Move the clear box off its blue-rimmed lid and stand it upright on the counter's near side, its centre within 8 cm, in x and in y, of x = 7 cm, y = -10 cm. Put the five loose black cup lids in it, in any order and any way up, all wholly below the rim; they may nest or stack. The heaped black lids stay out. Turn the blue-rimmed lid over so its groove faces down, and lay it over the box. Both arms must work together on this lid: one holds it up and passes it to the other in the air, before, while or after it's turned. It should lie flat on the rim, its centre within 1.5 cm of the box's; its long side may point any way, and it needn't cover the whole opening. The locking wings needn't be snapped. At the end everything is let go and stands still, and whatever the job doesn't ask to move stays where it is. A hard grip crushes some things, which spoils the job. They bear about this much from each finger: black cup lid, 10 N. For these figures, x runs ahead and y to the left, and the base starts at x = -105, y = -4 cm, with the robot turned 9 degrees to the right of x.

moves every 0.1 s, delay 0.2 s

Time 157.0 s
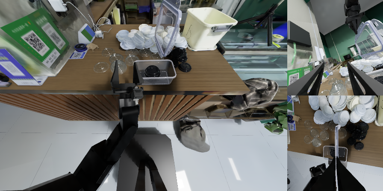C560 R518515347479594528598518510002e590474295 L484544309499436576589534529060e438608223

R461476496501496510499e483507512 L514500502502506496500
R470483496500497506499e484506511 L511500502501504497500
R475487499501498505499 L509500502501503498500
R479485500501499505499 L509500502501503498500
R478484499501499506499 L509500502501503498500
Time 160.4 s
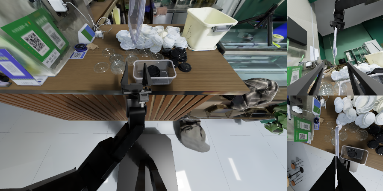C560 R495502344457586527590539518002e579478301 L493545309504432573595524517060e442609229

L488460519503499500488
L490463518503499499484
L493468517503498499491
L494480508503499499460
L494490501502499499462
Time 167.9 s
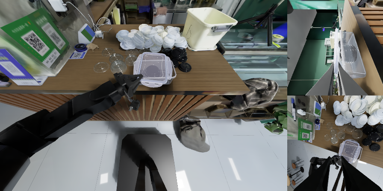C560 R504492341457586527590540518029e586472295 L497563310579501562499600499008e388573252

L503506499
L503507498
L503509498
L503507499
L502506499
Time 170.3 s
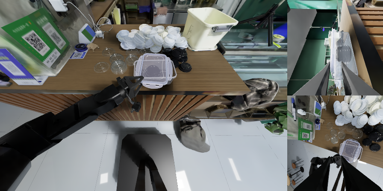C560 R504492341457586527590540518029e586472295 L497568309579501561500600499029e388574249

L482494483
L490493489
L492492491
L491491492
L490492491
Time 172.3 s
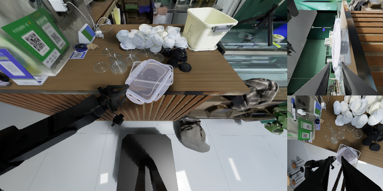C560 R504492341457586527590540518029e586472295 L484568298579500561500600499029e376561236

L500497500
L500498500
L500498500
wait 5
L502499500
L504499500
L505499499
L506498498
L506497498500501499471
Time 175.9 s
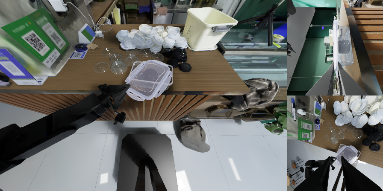C560 R504492341457586527590540518029e586472295 L485565300575503566497600499008e378563238

L517481494502490497492
L517482493502491497492
L512483493503496497492
L510484493503497496492
L508484495503494497492e516512511
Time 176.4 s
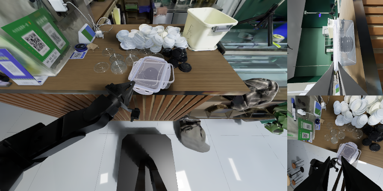C560 R504492341457586527590540518029e586472295 L490564302560504580498600497008e387576243

L512485494502495496492e520515513
L512485494503495497492
L509487495503494497492
L510487495502495496492
L506488495502497497492
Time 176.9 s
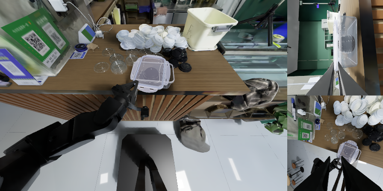C560 R504492341457586527590540518029e586472295 L493564303548504588497600497008e396583247

L503487494502500497492
L500487494503501497492
L500487495503501497492
L500489495502501498492
L500490495
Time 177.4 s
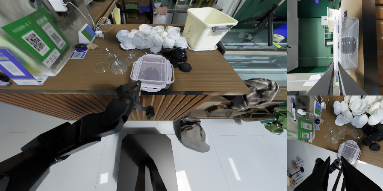C560 R504492341457586527590540518029e586472295 L495564303544503590498600498008e401587248

L500489495
L500491496
L500494498
L499497499
L499498500
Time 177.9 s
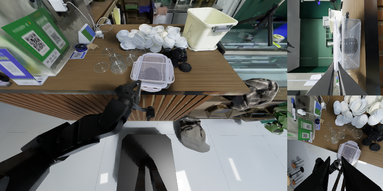C560 R504492341457586527590540518029e586472295 L495562302545501589499600499008e401587248

L500499500
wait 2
L500502501
L500505502
L499508504
L498513505
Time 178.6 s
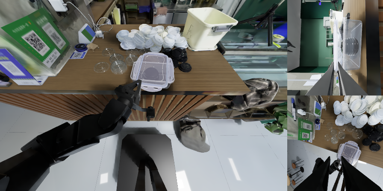C560 R504492341457586527590540518029e586472295 L495560302546499589501600500008e401587248

L498516505498498502492
L499517503497498502492
L499515502498499502492e496496500
L499515502e495495500
L498516504499499504492
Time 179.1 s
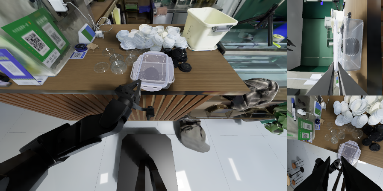C560 R504492341457586527590540518029e586472295 L495562302546498589503600501008e400587247

L499511504
L499509503
L499508503
L499507503
L499507503
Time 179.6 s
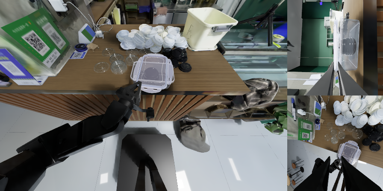C560 R504492341457586527590540518029e586472295 L495564302546498589502600501008e399587247

L499507503
L499506502
L499503501
hold
hold
hold
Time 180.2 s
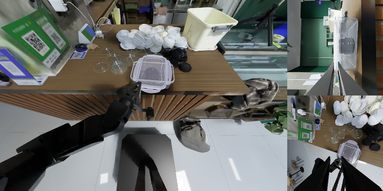C560 R504492341457586527590540518029e586472295 L495566303545499589500600501008e399586247

L500501500499500500524
L500501500499500500524
L500500500499500500518
hold
hold
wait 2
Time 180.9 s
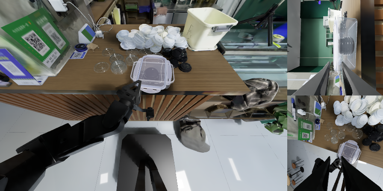C560 R504492341457586527590540518029e586472295 L495566303545500589500600500030e399586247

L494499494
L488498488
L482499482
L483493480
L486493481
L492492488
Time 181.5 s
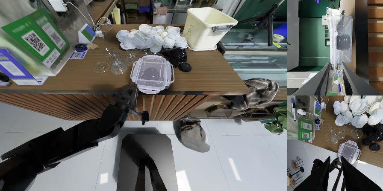C560 R504492341457586527590540518029e586472295 L490568299544502590499600498031e394583242

L494492490
L494491490
L493493489
L495492491e491488499
L495492492e492489500
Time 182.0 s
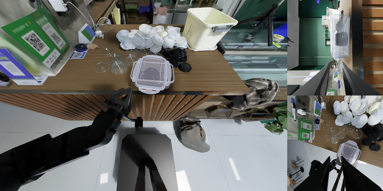C560 R504492341457586527590540518029e586472295 L485568295544502590499600498031e388578237

L496492491
L496491492
L498493491
L499493494
L501492495
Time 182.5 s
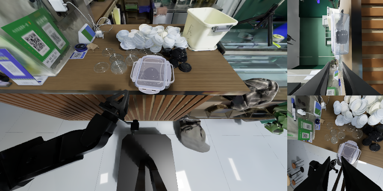C560 R504492341457586527590540518029e586472295 L482568292544502590499600499031e384575235

L501492496
L502492496
L502493496
L502492496
L501494497
L501496498
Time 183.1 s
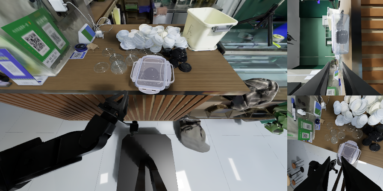C560 R504492341457586527590540518029e586472295 L482567292544501590499600499031e384574235

hold
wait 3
R507509504499499498505
R514519509499498496505
R522529514498499494509
R524531515498499494507
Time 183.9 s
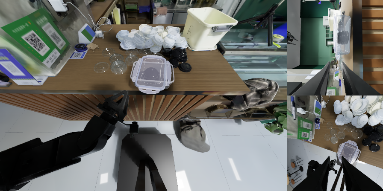C560 R504494341457587526590538520032e587472295 L482566291545500589500600499031e384574235

R520526511498499495500
R519525511498499495507
R520527512499499494507
R520526511499499494500
R521527511498499494507
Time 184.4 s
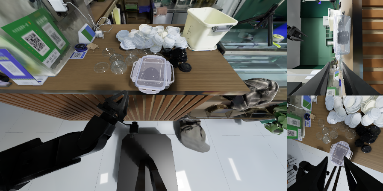C560 R514507347465591522593531522044e592477296 L482566291545500589500600499031e384574235

R521527512498499494507
R520526512498499495500e505501498
R522526514498500495507e505500498
R525525516498501495507
R523520517499501496500
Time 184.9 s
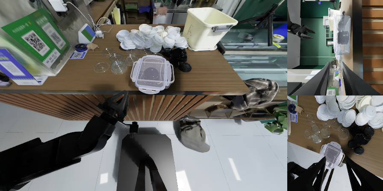C560 R522521352473595518594522526053e595481296 L482566291545500589500600499031e384574235

R523525516498501496507
R525528517498501495507
R524525516498501495500e500499500
R524524516498502495507e498498500
R526523516499501494507
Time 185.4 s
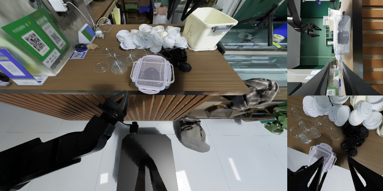C560 R531534358480597515594515530064e597485297 L482566291545500589500600499031e384574235

R523518517500501495500
R525524516499502495507
R525527516499501495507
R524524515498501496500e495502504
R518513512499502497500e494495501
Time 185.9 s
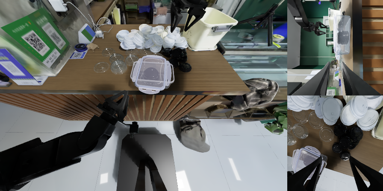C560 R540546363488599513594507532075e596487298 L482566291545500589500600499031e384574235

R515508510500503497507
R509502510501500498507
R509504510
R509506510501501497500
R508508508500501497500e491496503
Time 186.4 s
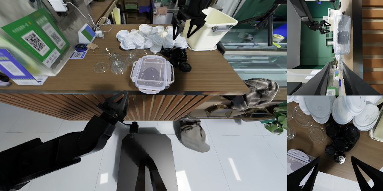C560 R547554367492599510594504533083e595488299 L482566291545500589500600499031e384574235

R505507506e491495503
R503503506
R501498508501500498500
R501500507
R500500506
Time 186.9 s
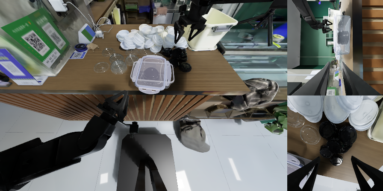C560 R551559368495599509595502532083e594489300 L482566291545500589500600499031e384574235

R500498505
R499498505
R499499504
R499499504
R498499503
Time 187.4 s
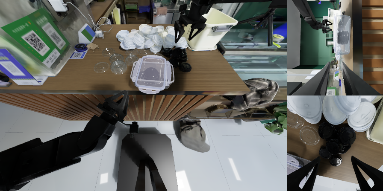C560 R552558369495599510595501532083e593489300 L482566291545500589500600499031e384574235

R498499503
R499499502
hold
hold
hold
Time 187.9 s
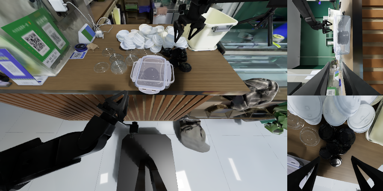C560 R551558370496599510595500532083e592489301 L482566291545500589500600499031e384574235

hold
R499502499501500496500
R498505498501500493500
R492508495500499490500
R489509494501498488500
R487510492501497488500
R488511491500497488500
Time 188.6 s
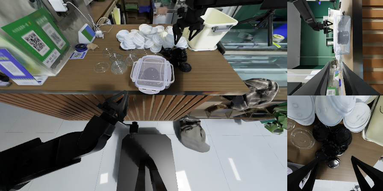C560 R552561371508599512595489529083e588489303 L482566291545500589500600499031e384574235

R491510492500498489500
R491508493500498491500e488504506
R492506493500498492500e492505505
R492506493499499498500
R491505493499497497500
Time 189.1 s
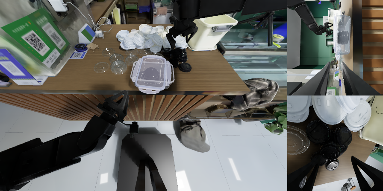C560 R551566370528595514590469529083e579489306 L482566291545500589500600499031e384574235

R492503494500498495500
R491505494500498493500
R492506493499498494500
R494504494499498497500
R497502495
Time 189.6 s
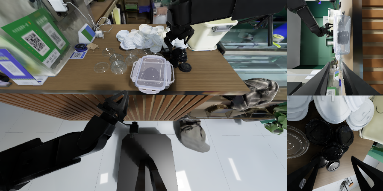C560 R548568369536592515588461528083e575490307 L482566291545500589500600499031e384574235

R498501496
R498501496
R498501496
R498500497
R499500498
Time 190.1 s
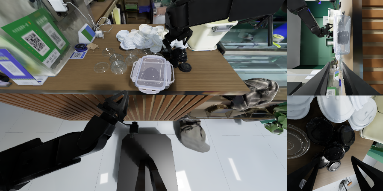C560 R548569368538591515587460529083e573490308 L482566291545500589500600499031e384574235

hold
hold
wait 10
R502501501500500502500
R503504501499499504500
R504506501499499505500
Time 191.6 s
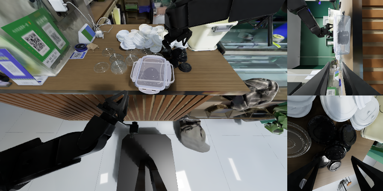C560 R547570368537592515586460530083e573491308 L482566291545500589500600499031e384574235

R506505502500501504500
R504502502
R502502502e508508501
R502503503e508509501
R504506503499502503500
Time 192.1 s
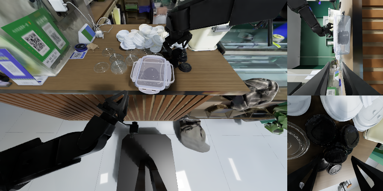C560 R548573368535592516587462532083e576493308 L482566291545500589500600500031e384574235

R506504504
R507501507501503501500
R508502507501503501500
R508503506
R507504505
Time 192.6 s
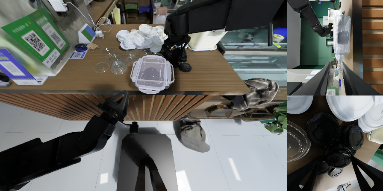C560 R548576368533593515587464534083e577496309 L482566291545500589500600500031e384574235

R507505505
R500500500500500500500
R500500500
hold
hold
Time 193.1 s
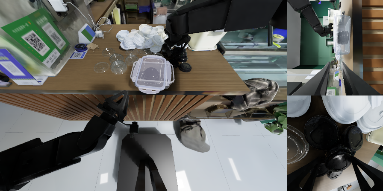C560 R548576369533593516587463533084e577497309 L482566291545500589500600500031e384574235

R500499500500501501505
R500498500500502501505
R501497499
R501496500
R503496500
R504495501
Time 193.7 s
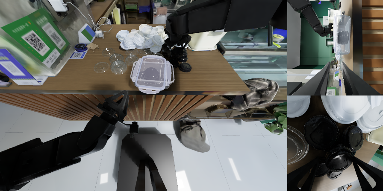C560 R548576369533593516587463533088e577497309 L482566291545500589500600500031e384574235

R504495501
R504495501
R504495501
R504495501
R503496500
R501497500
R499497500
R499497500
R499498500
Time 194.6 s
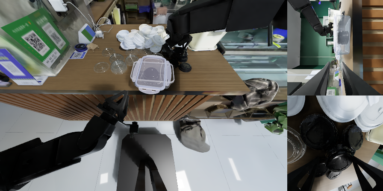C560 R550576369533593515587463532088e578497309 L482566291545500589500600500031e384574235

R499498500
R499498500
hold
hold
hold
